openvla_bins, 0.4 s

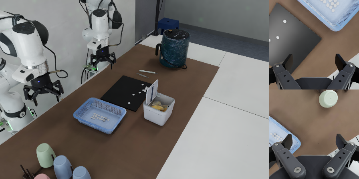R -383 61 923, -2 79 62, -95 17 -25, 88. L -186 -122 1275, -2 78 62, -98 12 -18, 87. Camera 943, 1 -79 -62

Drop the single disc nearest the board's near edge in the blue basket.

128 128 128 128 128 128 255 128 128 128 128 128 128 254
